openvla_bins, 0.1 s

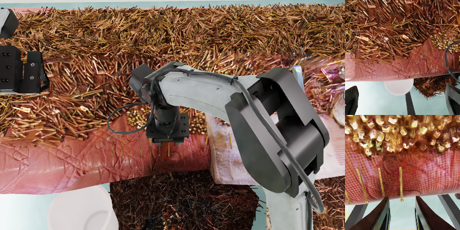R -10 71 704, 1 55 84, 100 -2 -1, 30. L -276 -57 462, 0 11 99, 100 -1 0, 98. Camera 671, 0 -54 -84

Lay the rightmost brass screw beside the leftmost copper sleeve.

128 130 132 128 128 128 49 128 128 128 128 128 128 255
